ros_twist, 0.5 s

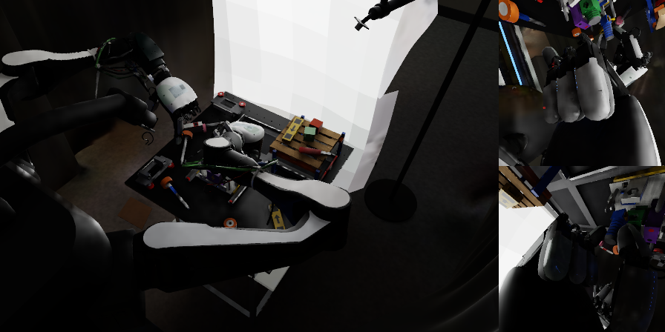R 401 -31 96, 1 53 -85, -100 0 -2, 17, tips 37 92 68, 37 50 73, 23 74 6, 39 72 -7, 54 70 -19. L 364 173 133, -77 4 -64, 0 -100 -7, 75, tips 32 -124 77, 34 -24 81, 19 -74 13, 34 -73 -1, 49 -73 -14. Camera -164 -429 899, 55 34 -77, 53 -85 0

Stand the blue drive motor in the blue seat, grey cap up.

right_twist: {linear: {x: 0.007, y: 0.000, z: -0.031}, angular: {x: -0.07, y: 0.05, z: -0.06}}
right_gripper: {position: 0.000}
right_thumb: {thumb_x: 0.000, thumb_y: 0.000, thumb_z: 0.000}
right_index: {index_x: 0.000, index_y: 0.000, index_z: 0.000}
right_middle: {middle_x: 0.000, middle_y: 0.000, middle_z: 0.000}
right_ring: {ring_x: 0.000, ring_y: 0.000, ring_z: 0.000}
right_little: {little_x: 0.000, little_y: 0.000, little_z: 0.000}
left_twist: {linear: {x: 0.000, y: 0.000, z: 0.000}, angular: {x: 0.00, y: 0.00, z: 0.00}}
left_gripper: {position: 0.081}
left_thumb: {thumb_x: 0.000, thumb_y: 0.000, thumb_z: 0.000}
left_index: {index_x: 0.000, index_y: 0.000, index_z: 0.000}
left_middle: {middle_x: 0.000, middle_y: 0.000, middle_z: 0.000}
left_ring: {ring_x: 0.000, ring_y: 0.000, ring_z: 0.000}
left_little: {little_x: 0.000, little_y: 0.000, little_z: 0.000}
